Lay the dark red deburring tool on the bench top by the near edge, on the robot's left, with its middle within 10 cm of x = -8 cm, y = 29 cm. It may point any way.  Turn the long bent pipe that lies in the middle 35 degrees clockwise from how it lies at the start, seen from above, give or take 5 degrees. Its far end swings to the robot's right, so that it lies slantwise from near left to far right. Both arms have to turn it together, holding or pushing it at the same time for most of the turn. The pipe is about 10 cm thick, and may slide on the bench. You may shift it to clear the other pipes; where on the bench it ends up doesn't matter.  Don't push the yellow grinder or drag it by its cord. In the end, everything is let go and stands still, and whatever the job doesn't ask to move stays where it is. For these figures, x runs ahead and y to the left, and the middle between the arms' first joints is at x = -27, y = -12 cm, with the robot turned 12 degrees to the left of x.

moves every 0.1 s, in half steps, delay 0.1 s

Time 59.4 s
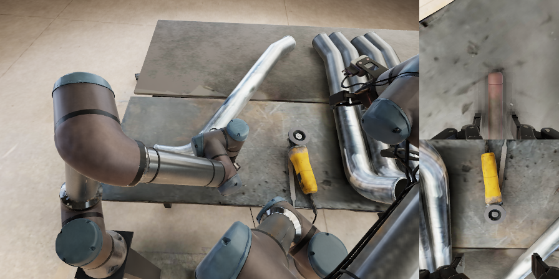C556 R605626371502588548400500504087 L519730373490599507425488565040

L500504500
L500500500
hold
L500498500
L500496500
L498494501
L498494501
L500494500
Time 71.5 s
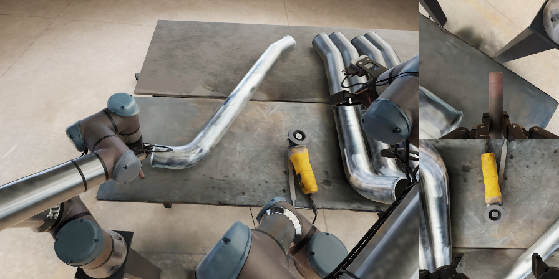C556 R605626371502588548400500504087 L433698358490599494415488449019

L459524495501484502490
L461528494501486502490
L461530494501486502490
L461534494500486500490
L461534494498486501490
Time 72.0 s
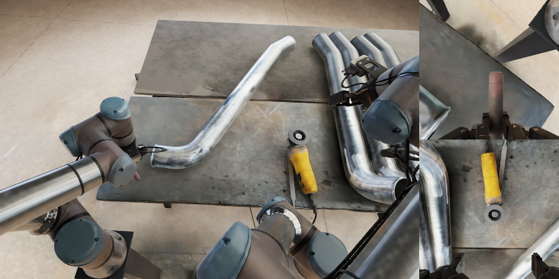C556 R605626371502588548400500504087 L428701357490599493419488443019

L461534494498486501490
L465532494498486501490
L467534494498488501490
L470538495500488500490
L472540494500488500490
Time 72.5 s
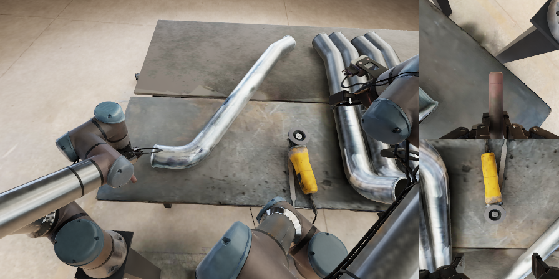C556 R605626371502588548400500504087 L423706356491599492423488437019

L473544496500488500490
L473544496500488500490
L473546496498488501490
L476542494498490501490
L479542496498492501490
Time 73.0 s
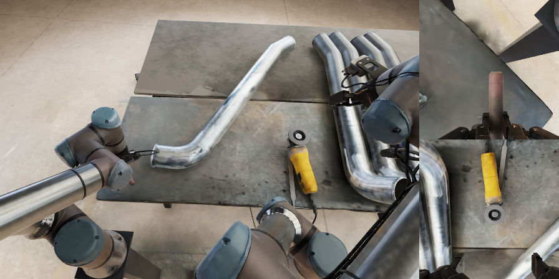C556 R605626371502588548400500504087 L419712356492599492427489433019

L483542496500492500490
L486540497
L488540496
L490536496
L490534496
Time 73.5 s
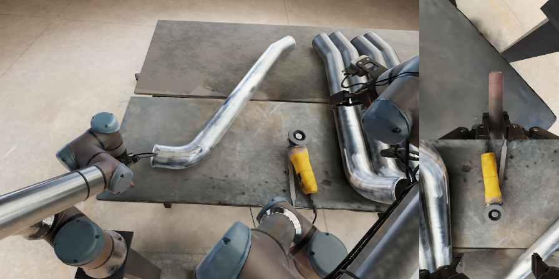C556 R605626371502588548400500504087 L417718356492599492429489430019

L490532497498498501490
L490530497
L492526497
L492524497498498501490
L495518498
